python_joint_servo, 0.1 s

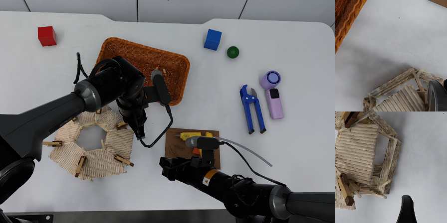R joints 63 79 -14 40 -20 22, 165 -63 131, 48 55 -68, 11 -81 -58, 50. L joints -45 108 -82 -1 60 31, 277 34 163, 5 -6 -100, -95 -30 -3, 6. Camera 3 7 862, 38 -8 -92, -2 -100 7
right.servo_j([1.102, 1.380, -0.236, 0.691, -0.342, 0.378])
right.gripper.move(0.050)
left.servo_j([-0.783, 1.888, -1.424, -0.013, 1.051, 0.534])
left.gripper.move(0.006)

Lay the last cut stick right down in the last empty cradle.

left.servo_j([-0.782, 1.881, -1.421, -0.016, 1.049, 0.534])
left.gripper.move(0.000)
